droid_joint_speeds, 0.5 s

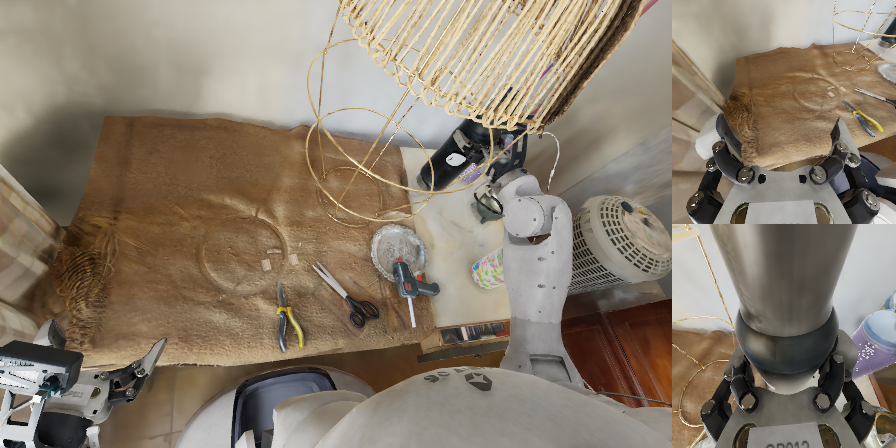R joints -76 -65 97 -97 -64 -10 35, 614 -354 225, 98 11 -17, 11 -99 -1, 93. L joints 155 -83 -121 -132 66 -35 4, 256 335 166, 93 -28 -23, -28 -96 2, 126. Camera 149 197 701, 41 -32 -85, -14 -95 29

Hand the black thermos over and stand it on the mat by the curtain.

[0.00, 0.00, 0.00, 0.00, 0.00, 0.01, 0.01, 0.59, 0.00, 0.00, 0.00, 0.00, 0.00, 0.00, 0.00, 0.00]
